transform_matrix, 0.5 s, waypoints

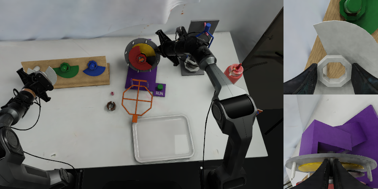R 525 -85 184, 49 51 -70, -49 -50 -71, 5. L 421 429 140, 85 5 -53, -46 -43 -78, 42. Camera -5 -8 871, 42 0 -91, -2 -100 -1
right matrix: 0.720 -0.488 0.493 0.525 -0.694 -0.503 0.515 -0.085 -0.003 -0.713 -0.701 0.184; gripper: 0.005
left matrix: 0.261 -0.459 0.849 0.421 -0.904 -0.425 0.048 0.429 0.339 -0.780 -0.526 0.140; gripper: 0.042

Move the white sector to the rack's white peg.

right matrix: 0.724 -0.489 0.488 0.525 -0.690 -0.505 0.518 -0.083 -0.007 -0.711 -0.703 0.186; gripper: 0.000
left matrix: 0.245 -0.459 0.854 0.430 -0.908 -0.418 0.036 0.464 0.341 -0.784 -0.519 0.136; gripper: 0.030
